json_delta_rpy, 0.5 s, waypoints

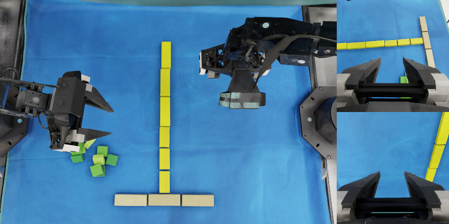R 97 -147 139, 1 1 -100, 0 100 1, 47. L -36 126 205, -8 -73 -67, -100 8 2, 43. Camera -158 8 801, 23 -2 -97, 0 -100 2

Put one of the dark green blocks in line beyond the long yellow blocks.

{"right": {"position": {"x": -39.5, "y": -51.7, "z": 17.1}, "rotation": {"roll": -0.5, "pitch": 0.7, "yaw": -0.2}, "grip": 0.71}, "left": {"position": {"x": -15.8, "y": -9.0, "z": -16.1}, "rotation": {"roll": 10.3, "pitch": -0.8, "yaw": -2.2}, "grip": 0.65}}
